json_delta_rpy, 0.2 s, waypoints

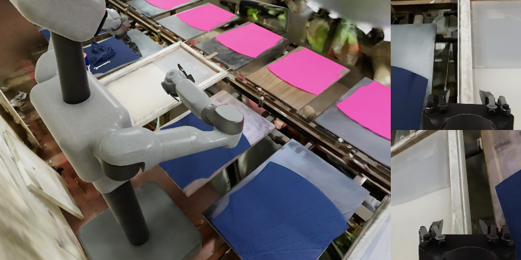R 520 198 94, 43 46 -77, -4 -85 -53, 70. L 557 676 103, 45 -3 -89, -5 -100 1, 60. Camera -112 -634 997, 44 50 -75, 76 -66 1

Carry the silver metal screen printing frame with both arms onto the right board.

{"right": {"position": {"x": 12.4, "y": 9.6, "z": -18.1}, "grip": 0.78}, "left": {"position": {"x": 10.8, "y": -3.0, "z": -20.6}, "grip": 0.68}}
